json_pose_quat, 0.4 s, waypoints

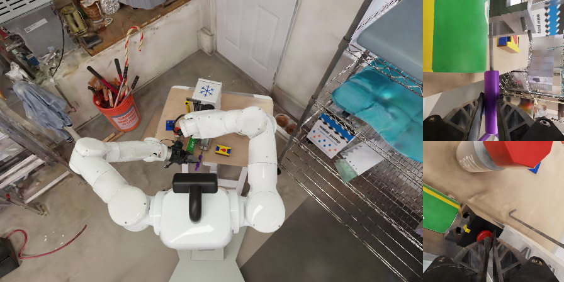R 493 55 75, 44 4 -90, 83 36 43, 0. L 320 30 34, -4 -88 -47, -7 -47 88, 16. Camera -152 -43 1199, 45 0 -89, 2 -100 0
{"right": {"position": [0.493, 0.055, 0.075], "rotation": [0.175, 0.548, 0.805, 0.146], "gripper": 0.000}, "left": {"position": [0.320, 0.030, 0.034], "rotation": [0.512, 0.858, -0.039, 0.003], "gripper": 0.016}}

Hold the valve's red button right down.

{"right": {"position": [0.490, 0.054, 0.071], "rotation": [0.172, 0.547, 0.807, 0.142]}, "left": {"position": [0.309, 0.031, 0.036], "rotation": [0.513, 0.857, -0.039, 0.005], "gripper": 0.000}}
